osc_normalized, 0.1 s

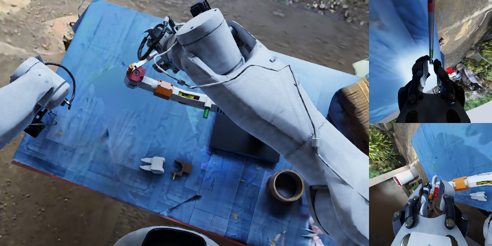R 581 112 261, 39 50 -77, -48 -61 -63, 38. L 508 429 53, 23 37 -90, 34 84 43, 10. Camera 232 -15 857, 30 5 -95, 17 -98 0

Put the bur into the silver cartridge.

[0.000, 0.000, 0.000, 0.000, 0.000, 0.000, 0.36, -0.008, -0.056, 0.017, 0.168, -0.030, -0.118, 1.00]
